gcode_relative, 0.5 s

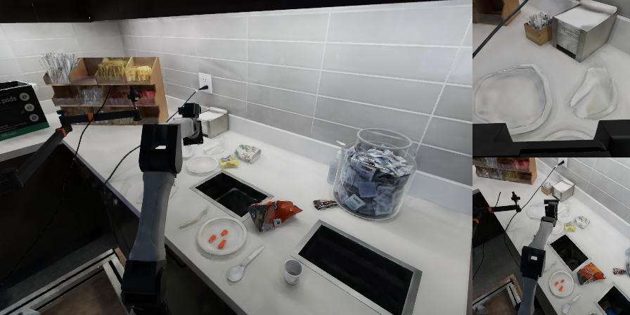R 459 466 108, 47 72 -51, 84 -55 0, 33. Camera -54 -352 575, 60 63 -49, 72 -69 -2

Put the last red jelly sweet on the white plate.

G91 G1 X0.6 Y-3.0 Z-59.6 A-2.7 B3.5 C0.6 S21.3
